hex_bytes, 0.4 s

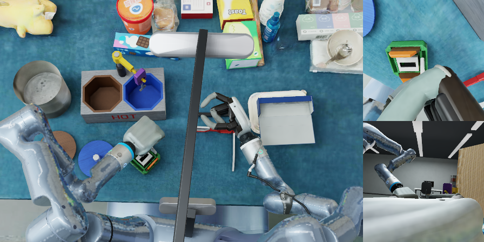R 57 1162 393, -94 -34 0, 2 -8 100, 20, tips -13 103 113, -28 124 134, -31 81 85, -49 78 81, -63 79 64. L -91 1293 327, 20 95 -22, 70 2 71, 5, tips 13 102 108, 34 113 130, 29 80 71, 47 78 67, 63 84 55. Camera 1356, 0 95 30, 100 0 0

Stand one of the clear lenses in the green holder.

800800800800800800BA680080080080080080080080080080080080080080080082880386F800800800FFF800800800800800800800800800800800800800800800
